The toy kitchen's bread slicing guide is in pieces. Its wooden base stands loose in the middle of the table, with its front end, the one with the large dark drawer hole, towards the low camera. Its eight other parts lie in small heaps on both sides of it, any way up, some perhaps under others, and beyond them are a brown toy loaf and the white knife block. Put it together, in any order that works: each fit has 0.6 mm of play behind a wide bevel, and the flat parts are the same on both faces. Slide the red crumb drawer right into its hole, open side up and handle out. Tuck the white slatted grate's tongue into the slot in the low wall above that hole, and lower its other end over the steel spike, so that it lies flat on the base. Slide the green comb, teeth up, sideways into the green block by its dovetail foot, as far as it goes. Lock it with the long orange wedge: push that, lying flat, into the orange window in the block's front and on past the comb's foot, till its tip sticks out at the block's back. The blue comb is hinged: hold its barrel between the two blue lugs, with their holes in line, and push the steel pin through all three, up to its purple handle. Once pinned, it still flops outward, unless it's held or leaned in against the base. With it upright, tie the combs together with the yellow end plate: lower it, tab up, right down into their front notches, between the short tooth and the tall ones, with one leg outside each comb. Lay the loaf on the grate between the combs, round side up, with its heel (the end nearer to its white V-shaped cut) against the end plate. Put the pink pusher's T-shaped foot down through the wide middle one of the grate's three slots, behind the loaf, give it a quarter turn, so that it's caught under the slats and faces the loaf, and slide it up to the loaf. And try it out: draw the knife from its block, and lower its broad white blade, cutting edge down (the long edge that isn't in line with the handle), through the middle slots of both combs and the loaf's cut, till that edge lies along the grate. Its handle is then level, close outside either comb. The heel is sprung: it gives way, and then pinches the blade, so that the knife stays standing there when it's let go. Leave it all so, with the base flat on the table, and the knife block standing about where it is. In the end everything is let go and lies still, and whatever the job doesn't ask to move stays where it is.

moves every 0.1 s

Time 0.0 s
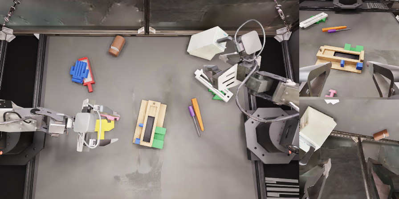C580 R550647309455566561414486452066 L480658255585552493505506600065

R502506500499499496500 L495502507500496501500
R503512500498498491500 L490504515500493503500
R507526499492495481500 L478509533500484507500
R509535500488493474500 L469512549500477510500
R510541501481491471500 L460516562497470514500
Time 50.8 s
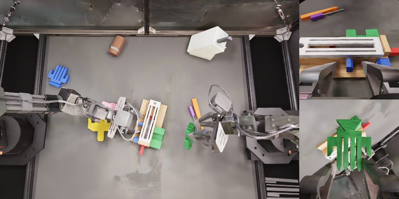C580 R533663255421562502458450424043 L497690259579557477528500596045

R478503485530492517490
R480509488532495512490
R481513489534497510490
R484518493533499506490
R485519494530499504490
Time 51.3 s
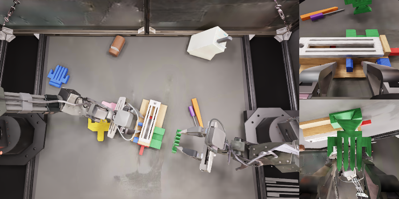C580 R524667248411542519472485405043 L497690259579557477528500596045

R485518498521500503490
R485516500514500503490
R488512503507500502490
R491508502503499501490
R494503502
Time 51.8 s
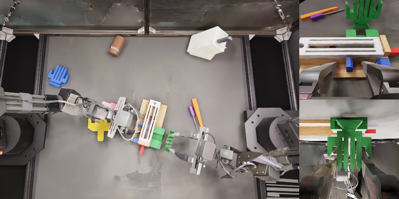C580 R519673247410537524474500404043 L497690259579557477528500596045

R496500503
R498499503
R499499503
R499499503
R499499502
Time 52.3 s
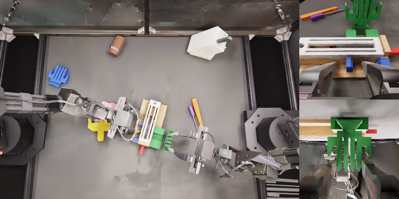C580 R519673248410536525474500404043 L497690259579557477528500596045

hold
hold
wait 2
R499500501
R497500502
R495500503501500500490
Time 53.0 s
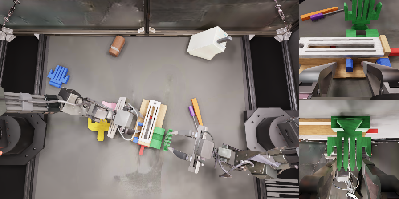C580 R518673248410536525473500404043 L497690259579557477528500596045

R493501503
R493501503
R492502503
R490501503
R489501504
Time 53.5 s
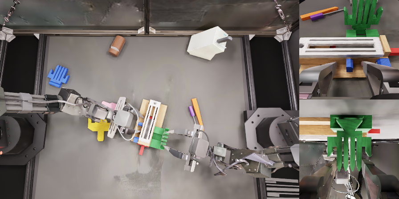C580 R514674249410536525474501403043 L497690259579557477528500596045

R487500505
R486498506
R485497506
R485498505
R486498504
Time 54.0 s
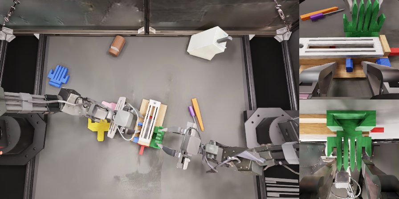C580 R509674251410536525473501404043 L497690259579557477528500596045

R488499503
R492500503
R494499502
R497499501
hold
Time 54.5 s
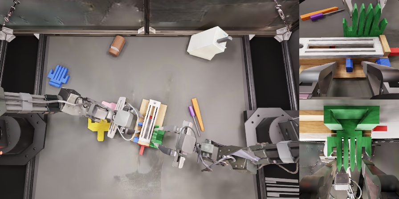C580 R506674252410536525473501404043 L497690259579557477528500596045

hold
hold
R500499500500500500517
R500500501500501500517
R500500501500500500515
hold
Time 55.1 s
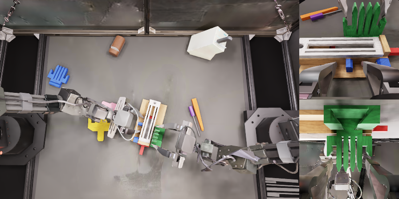C580 R506674252410536525473501404059 L497690259579557477528500596045

R504499499
R508497498
R520495500493502498500
R532493502487502495500
R540500513475506490500
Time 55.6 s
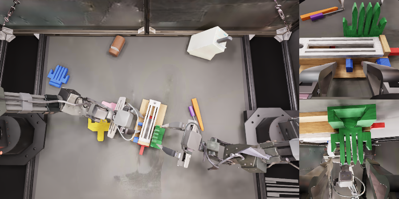C580 R511672252412541523471491405059 L497690259579557477528500596045

R544509525466510485500
R544514535464515481500
R544518535465516478500
R542518532468518475500
R541517533471520472500
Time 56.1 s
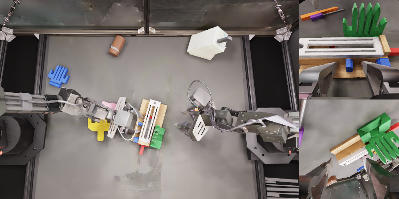C580 R529679268435575512441459431059 L497690259579557477528500596045

R536512532476521470500
R535512532479521467500
R533512530484519467500
R531511527487518467500
R524508521491514472500
